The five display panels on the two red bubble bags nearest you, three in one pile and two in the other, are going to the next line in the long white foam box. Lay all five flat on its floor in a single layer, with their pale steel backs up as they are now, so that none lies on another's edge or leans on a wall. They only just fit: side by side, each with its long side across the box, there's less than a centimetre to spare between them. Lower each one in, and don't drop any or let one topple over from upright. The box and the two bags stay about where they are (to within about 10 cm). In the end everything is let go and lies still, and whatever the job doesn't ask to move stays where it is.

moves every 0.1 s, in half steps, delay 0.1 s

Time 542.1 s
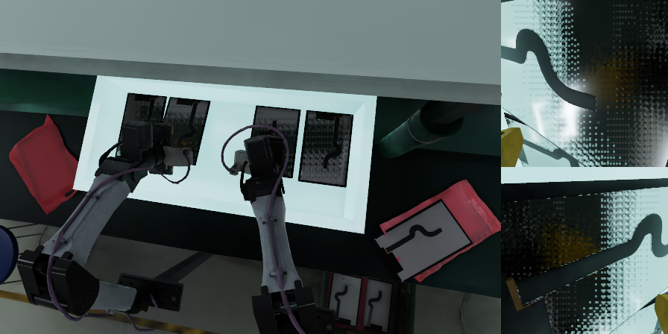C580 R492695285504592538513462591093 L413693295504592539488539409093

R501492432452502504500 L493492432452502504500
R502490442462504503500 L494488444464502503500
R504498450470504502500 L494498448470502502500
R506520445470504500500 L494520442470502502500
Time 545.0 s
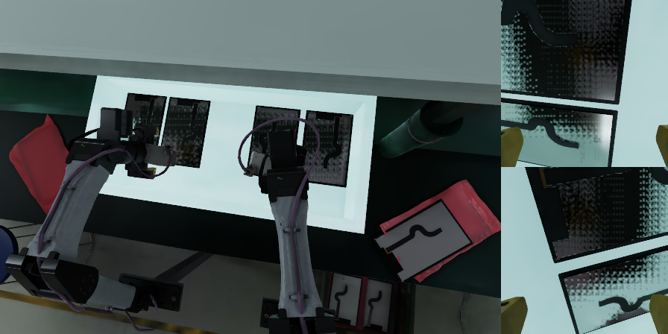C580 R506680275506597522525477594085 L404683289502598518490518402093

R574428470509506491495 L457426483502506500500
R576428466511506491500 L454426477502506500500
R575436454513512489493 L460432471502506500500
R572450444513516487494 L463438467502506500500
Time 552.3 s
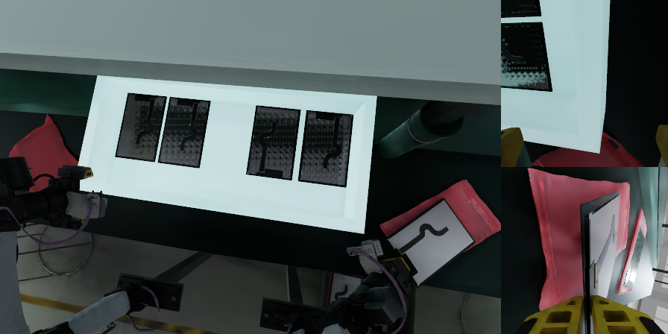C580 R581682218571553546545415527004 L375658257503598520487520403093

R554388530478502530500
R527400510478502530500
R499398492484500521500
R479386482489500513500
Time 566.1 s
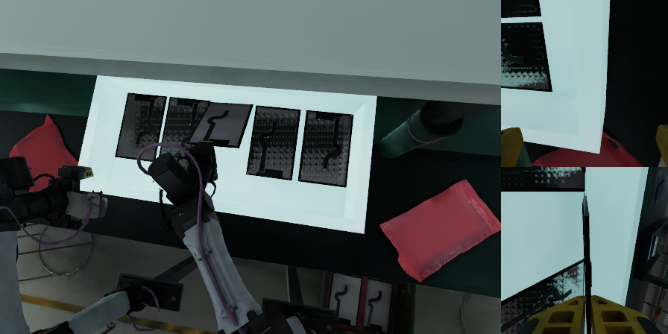C580 R453666290505565575504424565003 L375658257503598520487520403093

R500510500
R502506498
R502504498
R502504498
R502504498
R502504498
R502504498
R502504498
R502504498
R502504498
R502504498
R502498498
R504494496498504498497
R504494498
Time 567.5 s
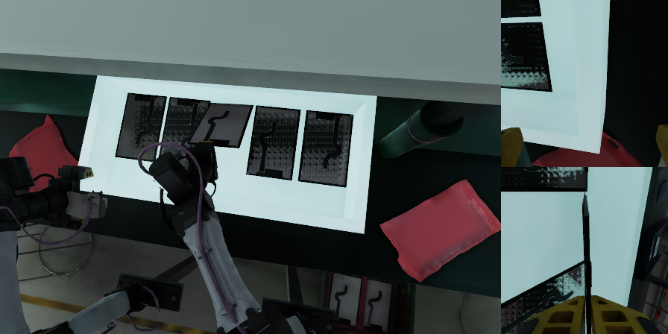C580 R453667290505566575505424565003 L375658257503598520487520403093

R504496498
R504500500
R504504502
R505504508
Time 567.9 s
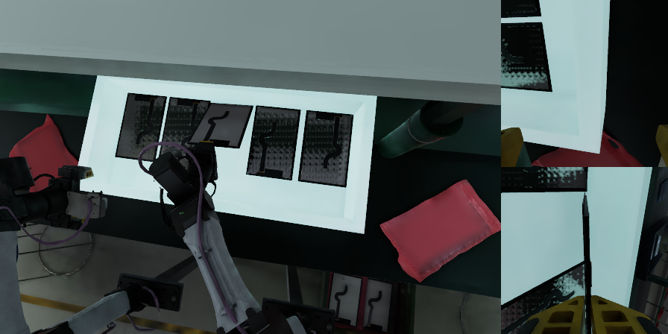C580 R453667290505566575506425565003 L375658257503598520487520403093

R505504514
R505504516
R505504514
R507514514500500496514
R507522514500500496506
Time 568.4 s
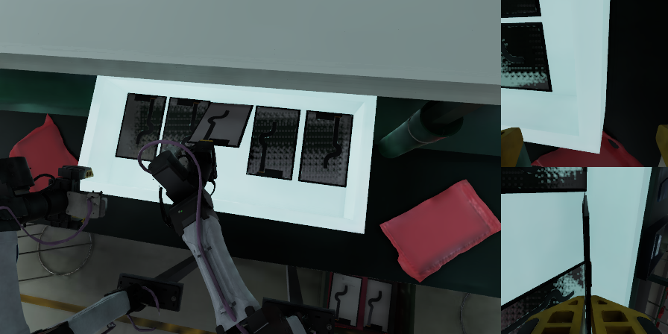C580 R453667291506566575506425566005 L375658257503598520487520403093

R507538516494500496512
R503546510488498497506
R500558500480498500521
R495562492476496502517
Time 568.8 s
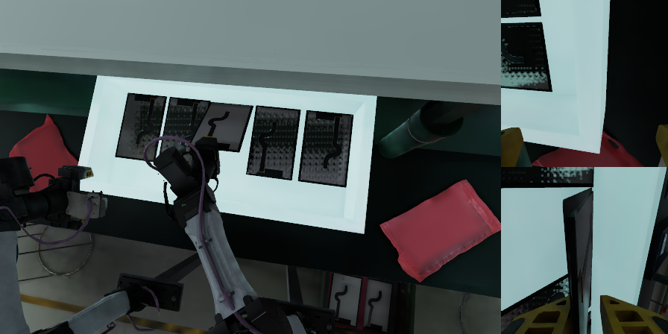C580 R454674293508569572506428569025 L375658257503598520487520403093

R493566481474498504525
R490572471472498506517
R490564471476498506508
R492568469476498504507
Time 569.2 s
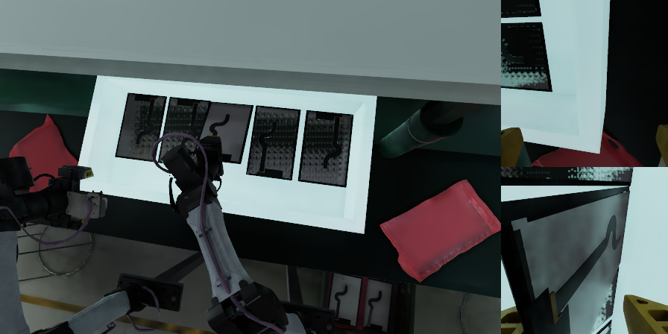C580 R454684291507577564506436577049 L375658257503598520487520403093

R494574468476498504507
R496574470474498502511
R496568472474498502508
R498546476466498503520
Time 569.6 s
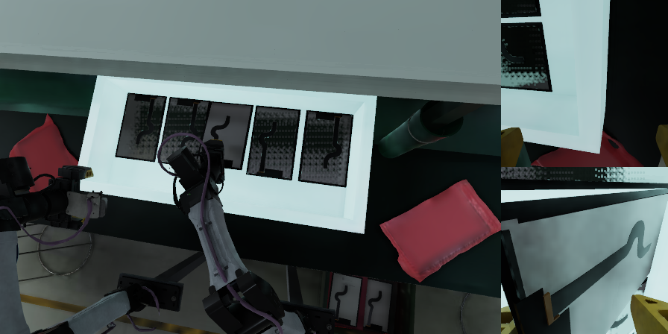C580 R453695288506583556507444582063 L375658257503598520487520403093

R498524480458498505517
R497508480454500505523
R498504472452500506515
R501510458452498504507
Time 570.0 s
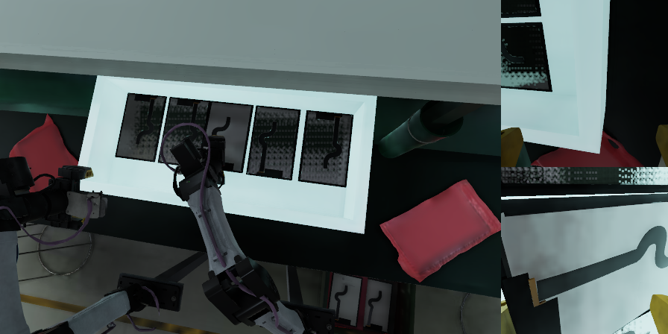C580 R452697289504591542509458590093 L375658257503598520487520403093

R500516446452498502500
R500494446458498501500
R503470454464498501500
R515426455472498500500
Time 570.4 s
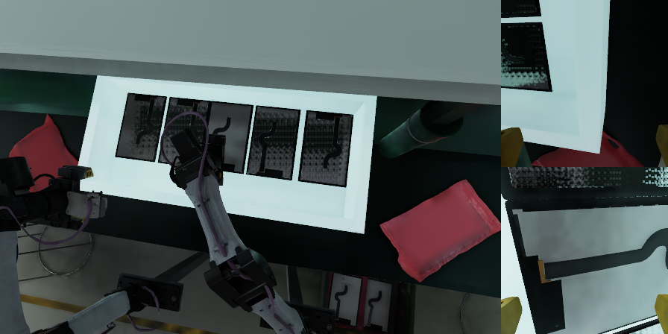C580 R451695287502596529509471595093 L375658257503598520487520403093

R526398450476498500500
R544384441478498498500
R557374432478496496500
R557376409482496495500
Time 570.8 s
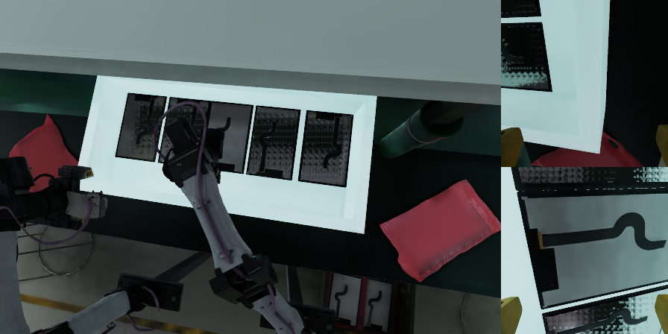C580 R455681286502597526512474596093 L375658257503598520487520403093

R550376392484494497500
R535400375486492499500
R521428374488492499500
R511460375486494499500
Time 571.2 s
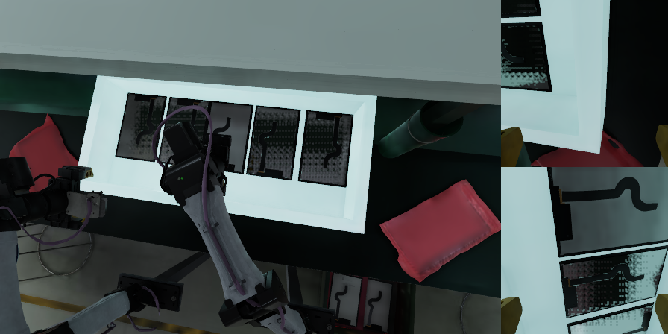C580 R463665274503597524512476596093 L375658257503598520487520403093

R497472382488494499500
R494474392492496501500
R497472406494498502500
R500470420
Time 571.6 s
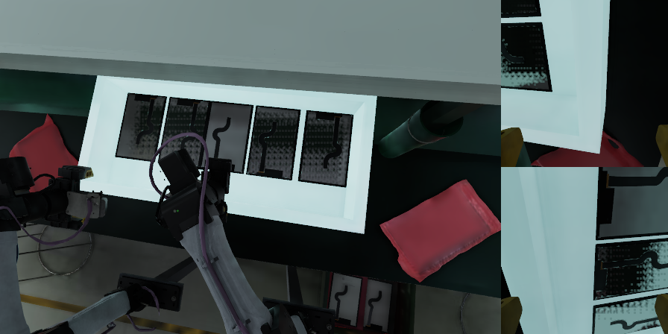C580 R463663259504598520509480597093 L375658257503598520487520403093

R502474444
R502480448
R502484448
R502484446494496500500
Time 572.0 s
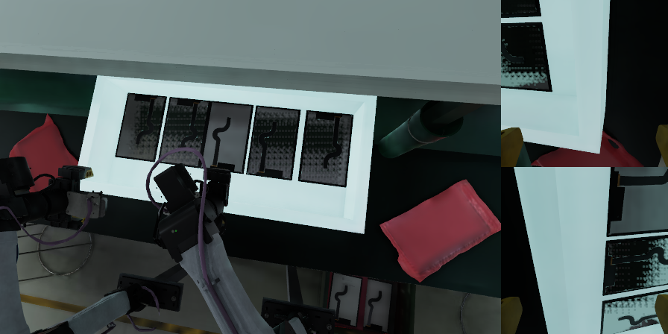C580 R463661255502598521511479597093 L375658257503598520487520403093

R502480448
R502480450
R502482452
R502484452
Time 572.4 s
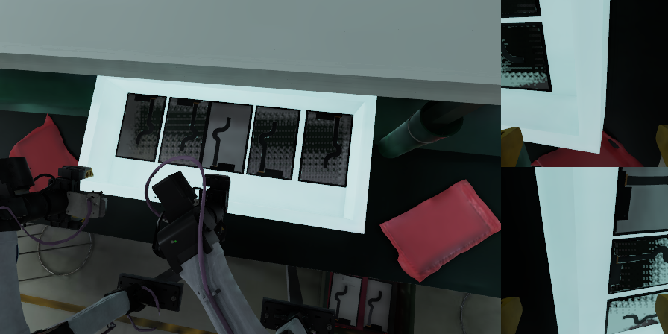C580 R462660251502598521510479597093 L375658257503598520487520403093

R502484452494498498500
R505486458494498498500
R505486464
R508488467494498498500
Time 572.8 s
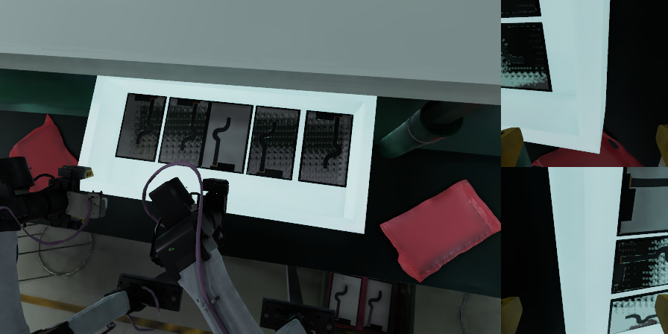C580 R462660250501598522511478597093 L375658257503598520487520403093

R508488467494496498500
R508488467494496498500
R508490469494496498500
R504494478
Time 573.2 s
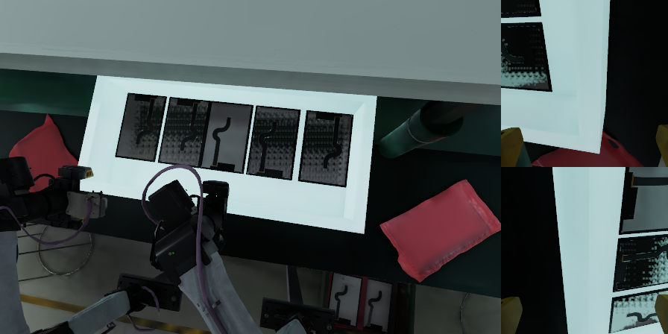C580 R462658247501598521510479597093 L375658257503598520487520403093

R503500488
R500504494
R498504498
R496504500
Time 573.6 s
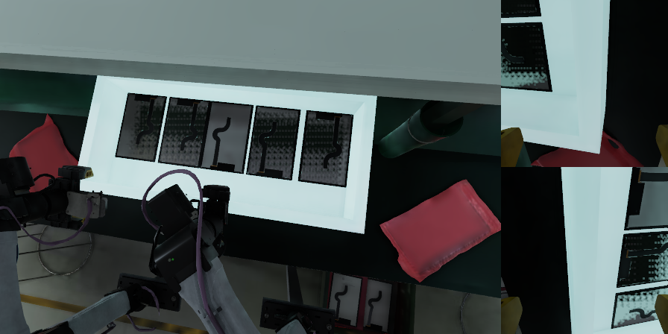C580 R463658245502598520509480598093 L375658257503598520487520403093

R496504500
R498504502
R498502502
hold
hold
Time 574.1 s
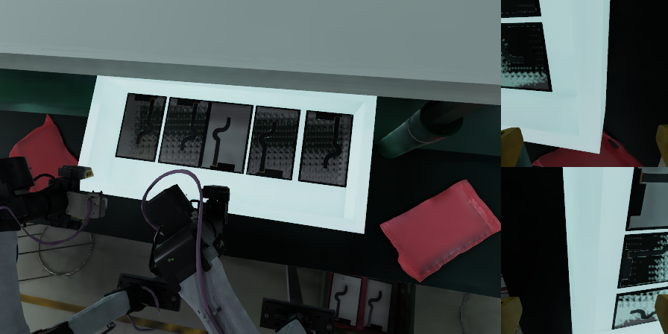C580 R463658245502598519509481598093 L375658257503598520487520403093

hold
hold
hold
hold
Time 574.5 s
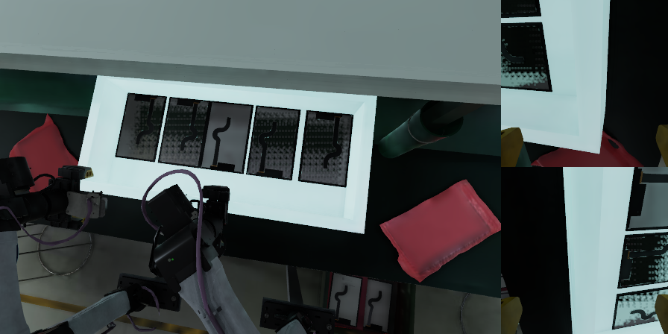C580 R463658245502598519509481598093 L375658257503598520487520403093

hold
hold
hold
hold
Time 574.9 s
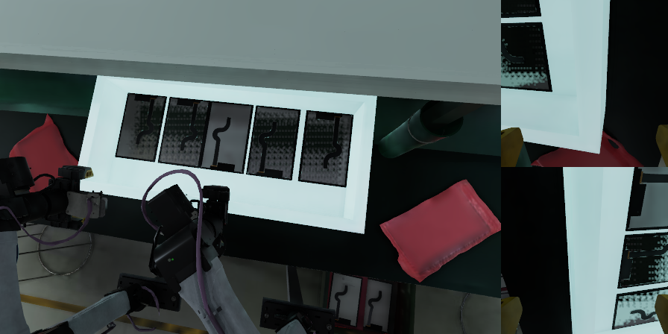C580 R463658245502598519509481598093 L375658257503598520487520403093

hold
hold
hold
hold
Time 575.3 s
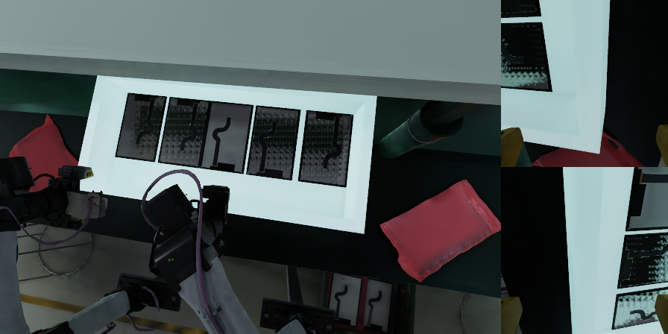C580 R463658245502598519509481598093 L375658257503598520487520403093

done
